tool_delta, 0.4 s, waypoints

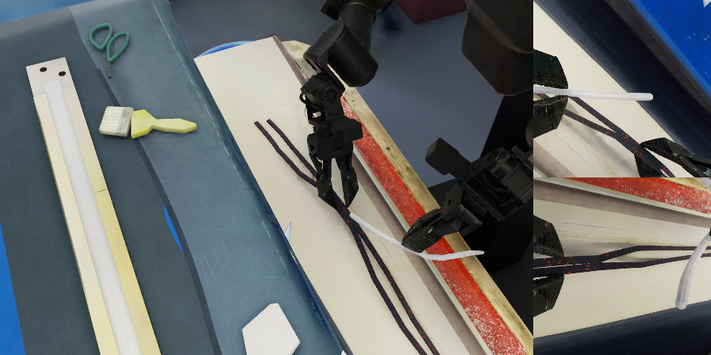R 160 1138 854, 20 84 -50, -92 0 -38, 22. L 269 1055 702, -56 83 4, 35 19 92, 9. Camera 1233, 0 77 63, 100 0 0

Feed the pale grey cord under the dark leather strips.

R500500500500500500490 L452542526500493486491
